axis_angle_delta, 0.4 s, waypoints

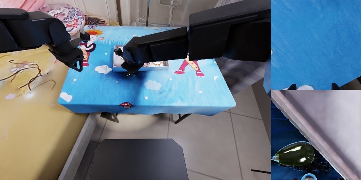R 579 30 27, 15 0 -99, 78 -61 12, 31. L 523 262 123, 1 0 -100, -57 -82 0, 29. Base. Camera 217 26 469, 50 -1 -87, -1 -100 0

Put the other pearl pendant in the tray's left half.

right position: 0.0 0.0 -1.2; gripper: 3.2
left position: 0.0 0.0 0.0; rotation: 0.25 0.70 0.66 0.1; gripper: 3.0
base: 0.0 0.0 0.0
